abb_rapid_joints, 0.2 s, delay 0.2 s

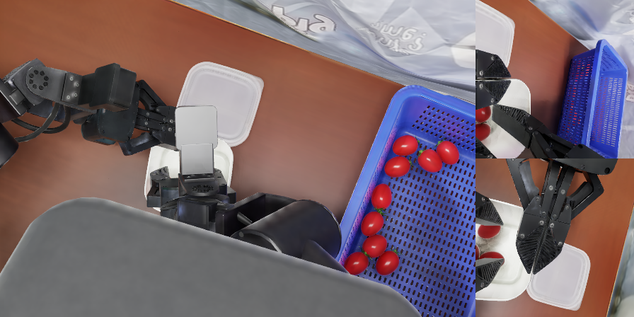R joints -12 -11 65 -89 -62 39 -48, 233 115 76, 29 27 -92, 41 -90 -14, 43. L joints 6 27 -17 -71 -8 -18 -53, 291 116 89, 18 -79 -58, -97 -23 2, 2. Camera 127 -6 1081, 15 6 -99, 37 -93 0
T_ROB_R: MoveAbsJ [-12.2,-10.7,65.3,-88.6,-62.3,38.6,-48.0], vmax, fine, tool0;
T_ROB_R: g_MoveTo 43.1;
T_ROB_L: MoveAbsJ [5.6,26.7,-17.3,-70.5,-7.6,-18.1,-53.4], vmax, fine, tool0;
T_ROB_L: g_MoveTo 2.4;

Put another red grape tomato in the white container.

T_ROB_R: MoveAbsJ [-11.4,-15.7,64.7,-99.7,-68.6,41.3,-55.2], vmax, fine, tool0;
T_ROB_R: g_MoveTo 43.3;
T_ROB_L: g_MoveTo 0.0;
